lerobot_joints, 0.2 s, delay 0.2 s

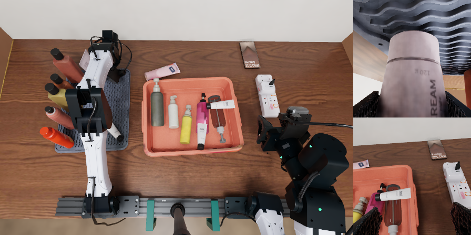R joints -7 31 41 -34 -12 0, 248 -246 292, 90 7 -42, 5 -100 -5, 64. L joints 1 150 132 -56 -42 110, 551 388 70, 18 67 -72, -98 21 -5, 55. Camera 53 30 802, 36 -1 -93, 1 -100 2
{"right_j1.pos": -6.9, "right_j2.pos": 31.3, "right_j3.pos": 40.5, "right_j4.pos": -33.9, "right_j5.pos": -11.9, "right_j6.pos": -0.2, "right_grip.pos": 69, "left_j1.pos": 0.6, "left_j2.pos": 149.8, "left_j3.pos": 132.3, "left_j4.pos": -56.1, "left_j5.pos": -41.6, "left_j6.pos": 109.6, "left_grip.pos": 59}

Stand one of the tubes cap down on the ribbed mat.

{"right_j1.pos": -6.9, "right_j2.pos": 31.3, "right_j3.pos": 40.5, "right_j4.pos": -33.9, "right_j5.pos": -11.9, "right_j6.pos": -0.2, "right_grip.pos": 69, "left_j1.pos": 0.6, "left_j2.pos": 149.6, "left_j3.pos": 130.0, "left_j4.pos": -55.7, "left_j5.pos": -43.2, "left_j6.pos": 110.9, "left_grip.pos": 15}
